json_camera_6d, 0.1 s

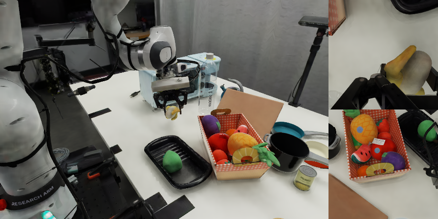R 38 14 834, 15 87 47, -99 13 8, 60. Camera 512, -4 -87 -50
{"arm": {"position": [0.038, 0.014, 0.834], "rotation": [-0.010, 0.476, -0.879, -0.989, 0.126, 0.079], "gripper": 0.060}}

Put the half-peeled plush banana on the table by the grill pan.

{"arm": {"position": [0.043, 0.025, 0.847], "rotation": [-0.017, 0.492, -0.870, -0.984, 0.145, 0.101], "gripper": 0.020}}
